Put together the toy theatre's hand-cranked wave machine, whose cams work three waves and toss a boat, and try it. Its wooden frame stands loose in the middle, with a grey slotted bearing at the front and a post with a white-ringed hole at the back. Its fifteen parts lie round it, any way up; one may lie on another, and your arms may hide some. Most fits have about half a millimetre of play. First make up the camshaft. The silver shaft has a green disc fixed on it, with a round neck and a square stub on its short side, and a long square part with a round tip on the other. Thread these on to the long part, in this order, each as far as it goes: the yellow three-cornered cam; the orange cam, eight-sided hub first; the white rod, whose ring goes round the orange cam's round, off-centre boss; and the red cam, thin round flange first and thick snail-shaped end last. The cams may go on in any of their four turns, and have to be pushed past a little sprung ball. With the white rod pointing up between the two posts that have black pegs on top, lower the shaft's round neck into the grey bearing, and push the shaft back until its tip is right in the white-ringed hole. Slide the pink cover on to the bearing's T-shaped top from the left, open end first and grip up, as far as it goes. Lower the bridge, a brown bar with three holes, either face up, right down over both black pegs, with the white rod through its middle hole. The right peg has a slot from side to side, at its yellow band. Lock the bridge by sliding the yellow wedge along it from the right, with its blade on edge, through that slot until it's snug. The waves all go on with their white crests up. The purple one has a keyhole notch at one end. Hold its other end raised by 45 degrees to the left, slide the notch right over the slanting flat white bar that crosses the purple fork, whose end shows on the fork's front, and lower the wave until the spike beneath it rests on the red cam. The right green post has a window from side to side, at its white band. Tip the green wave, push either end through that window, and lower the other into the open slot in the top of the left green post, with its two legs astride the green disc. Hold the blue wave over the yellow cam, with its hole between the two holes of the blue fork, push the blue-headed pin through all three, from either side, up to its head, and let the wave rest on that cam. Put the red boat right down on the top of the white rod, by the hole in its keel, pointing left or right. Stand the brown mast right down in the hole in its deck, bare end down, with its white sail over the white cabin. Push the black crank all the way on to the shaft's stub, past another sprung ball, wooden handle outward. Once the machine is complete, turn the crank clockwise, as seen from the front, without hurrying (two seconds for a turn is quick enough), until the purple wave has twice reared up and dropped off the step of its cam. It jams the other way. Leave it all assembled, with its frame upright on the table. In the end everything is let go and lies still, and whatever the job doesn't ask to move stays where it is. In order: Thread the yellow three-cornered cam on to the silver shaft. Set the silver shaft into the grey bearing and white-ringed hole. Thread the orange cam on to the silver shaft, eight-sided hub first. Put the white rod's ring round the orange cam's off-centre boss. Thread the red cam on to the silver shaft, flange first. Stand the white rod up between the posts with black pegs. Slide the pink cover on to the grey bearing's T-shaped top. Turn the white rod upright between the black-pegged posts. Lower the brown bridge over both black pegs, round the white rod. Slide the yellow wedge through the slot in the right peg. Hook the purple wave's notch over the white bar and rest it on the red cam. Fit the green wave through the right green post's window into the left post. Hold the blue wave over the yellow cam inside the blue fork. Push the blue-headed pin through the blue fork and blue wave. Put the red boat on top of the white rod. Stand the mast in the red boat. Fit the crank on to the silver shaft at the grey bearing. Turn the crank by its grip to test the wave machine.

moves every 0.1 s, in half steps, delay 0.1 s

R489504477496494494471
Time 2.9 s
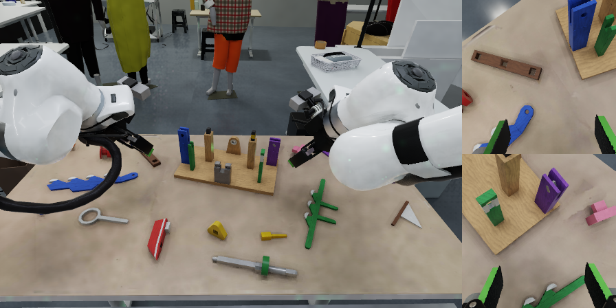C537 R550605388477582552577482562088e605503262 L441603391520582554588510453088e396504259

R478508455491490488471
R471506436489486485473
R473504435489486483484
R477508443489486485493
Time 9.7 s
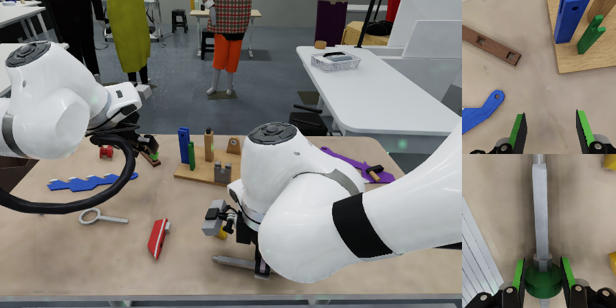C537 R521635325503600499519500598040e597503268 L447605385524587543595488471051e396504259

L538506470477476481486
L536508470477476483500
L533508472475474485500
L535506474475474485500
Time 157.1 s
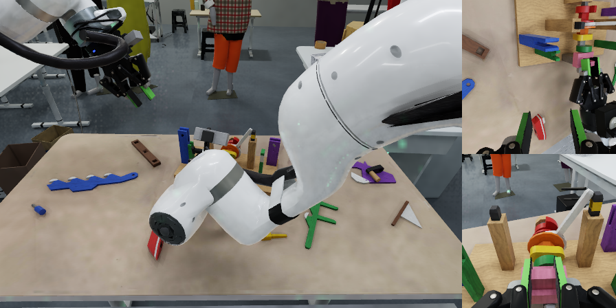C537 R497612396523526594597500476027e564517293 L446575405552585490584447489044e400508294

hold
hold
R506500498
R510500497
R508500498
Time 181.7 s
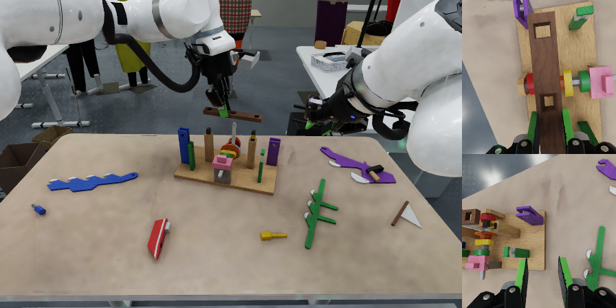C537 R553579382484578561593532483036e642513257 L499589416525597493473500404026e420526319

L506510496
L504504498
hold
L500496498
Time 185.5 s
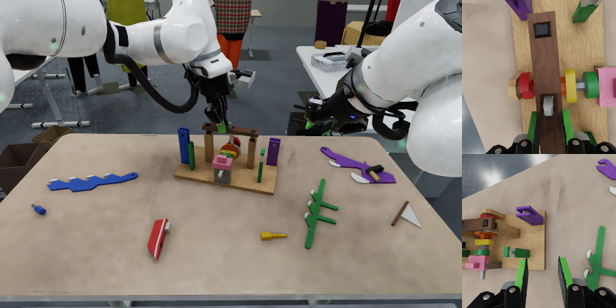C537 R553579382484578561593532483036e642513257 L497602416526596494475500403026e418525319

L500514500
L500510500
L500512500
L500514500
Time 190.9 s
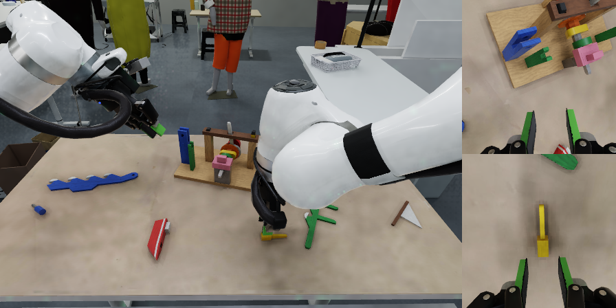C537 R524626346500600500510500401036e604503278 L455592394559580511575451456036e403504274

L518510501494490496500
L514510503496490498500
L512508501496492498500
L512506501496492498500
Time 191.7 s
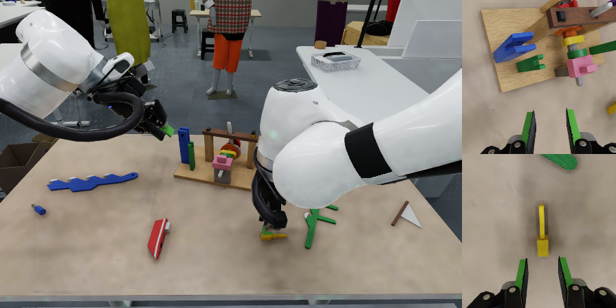C537 R524626346500600500510500401036e604503278 L460594394561578513577445467036e403504275

hold
R500518500
R502532500
R500536502
R498528504
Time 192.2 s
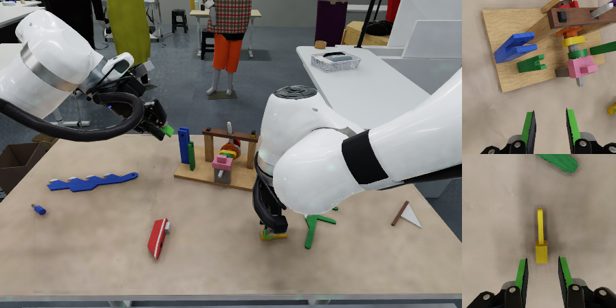C537 R525630345500600499510500401036e603503278 L460594394561578513577445467036e403504275

R496520502
R498520502
R498520502
R498518502
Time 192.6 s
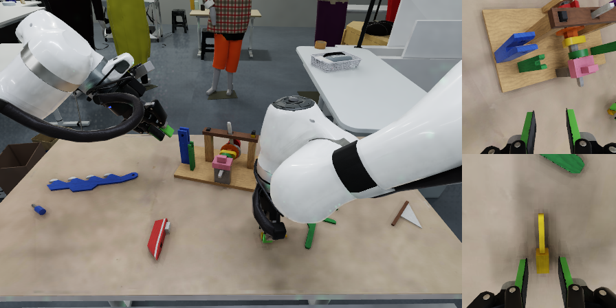C537 R525634346500600500510500401036e600503280 L460594394561578513577445467036e403504275

R498514502
R496514502
R496514502
R498510502
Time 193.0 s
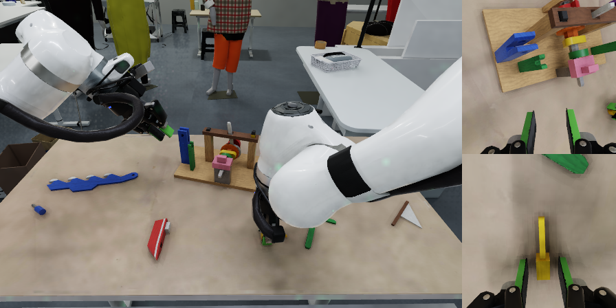C537 R525637346500600499510500401036e598504281 L460594394561578513577445467036e403504275

R498506500
R498500500500502500464
R498500500500502500464
R498500500500500500467
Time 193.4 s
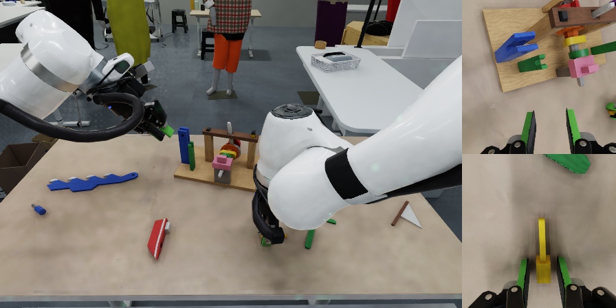C537 R525637346500600500510500400023e598504281 L460594394561578513577445467036e403504275

R498500500500500500477
R498500500500500500486
R498500502500502500486
R498500502500500500486
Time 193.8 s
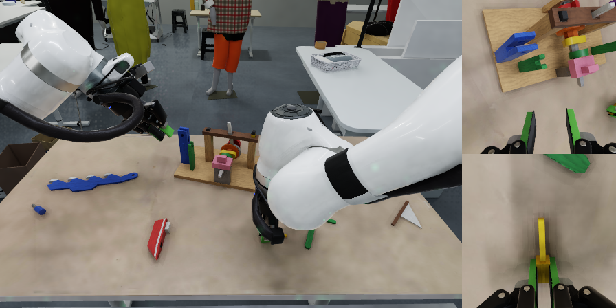C537 R524637346500600500510500400014e597504281 L460594394561578513577445467036e403504275

hold
hold
hold
hold
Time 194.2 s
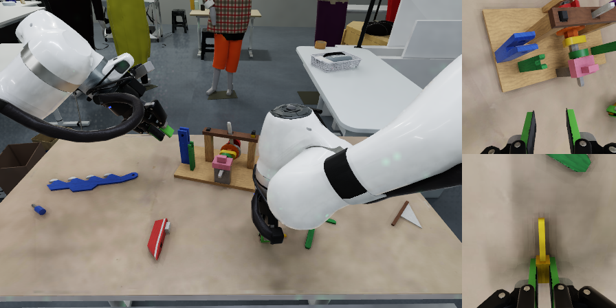C537 R524637346500600500510500400014e599504280 L460594394561578513577445467036e403504275

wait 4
R500472500
R500442500
R506434504500484500490
R512452509502468498490
R509474518502462498490
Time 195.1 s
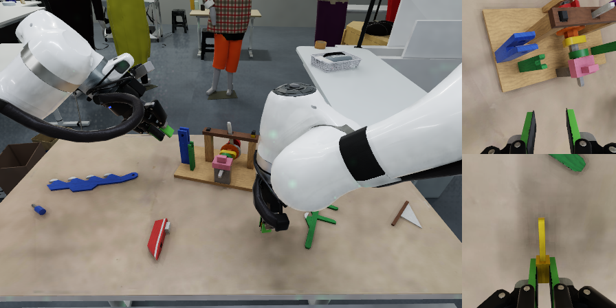C537 R524627347499600500518500402014e603503278 L460594394561578513577445467036e403504275

R507474522500462500490
R509470524498462500490
R509470522500462500490
R507472520500462500490
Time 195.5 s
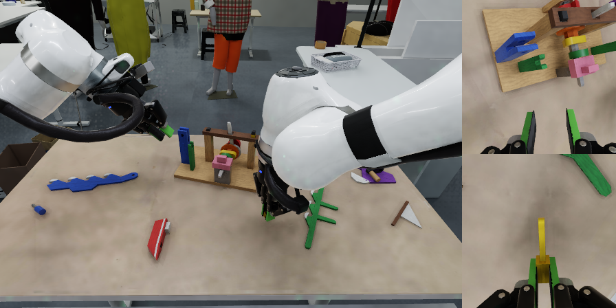C537 R526622351500600500546500411014e604503278 L460594394561578513577445467036e403504275

R509472520500462500490
R511472525500462500490
R509472524500462500490
R509472522500462498490
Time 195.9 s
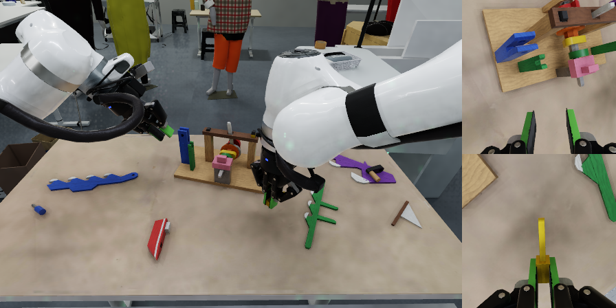C537 R527616357500600500572500431014e605503279 L460594394561578513577445467036e403504275

R509472524500462498490
R509474526500462500490
R509478526500462500490
R511480529500462500490
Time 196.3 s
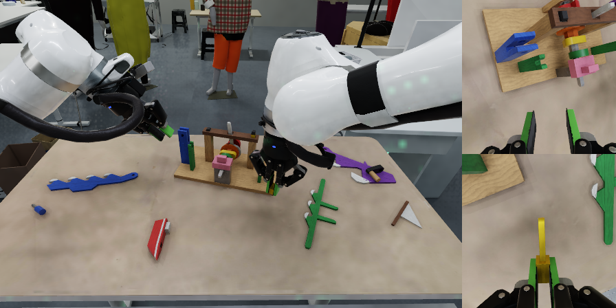C537 R529611361500600500587500451014e605503279 L460594394561578513577445467036e403504275

R509480528500462500490
R510480531500462498490
R510482531500462498490
R508484530500462500490
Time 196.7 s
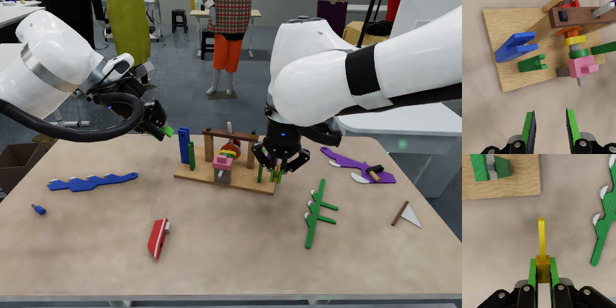C537 R531606368500600501598500482014e604503281 L460594394561578513577445467036e403504275

R510486533500462500490
R510488533498462500490
R508488534498462498490
R508490534500462500490
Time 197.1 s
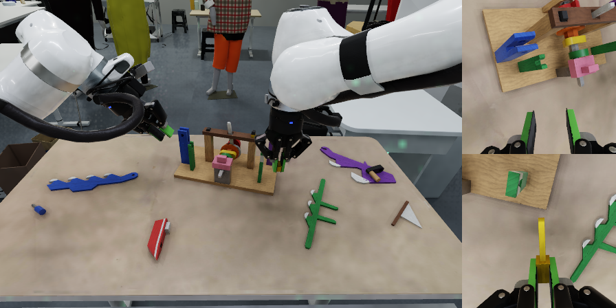C537 R533603375500600500599500511014e601504283 L460594394561578513577445467036e403504275

R510490535500462500490
R512492533500462500490
R512494537498462500490
R510498537500464500490
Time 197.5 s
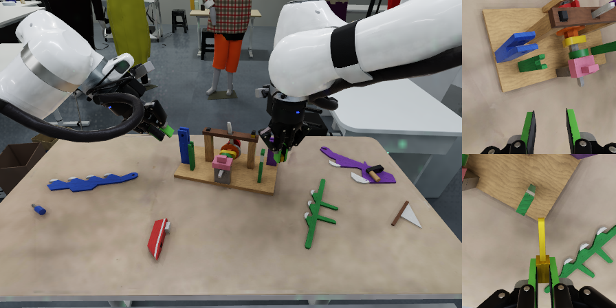C537 R535602382500600500592499539014e598504286 L460594394561578513577445467036e403504275

R512498537500464500490
R512498535500462500490
R510498535498462500490
R510498537500462500490
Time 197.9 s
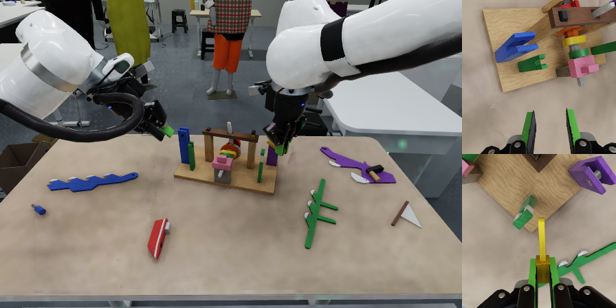C537 R537602388500600501579500561014e594505288 L460594394561578513577445467036e403504275

R510498537500462500490
R512500537500462500490
R512500537500462500490
R510500537500462500490
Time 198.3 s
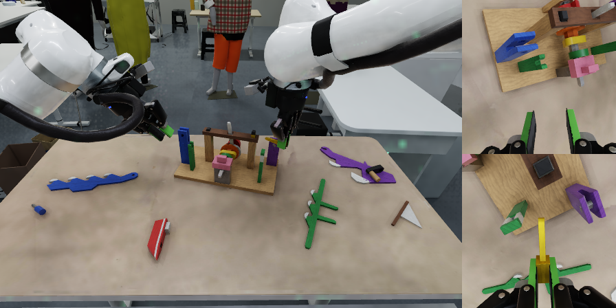C537 R539602396500600501558499581014e590507292 L460594394561578513577445467036e403504275

R510498535500464500490
R510500537498464500490
R506500532498466500490
R503500522500478500490
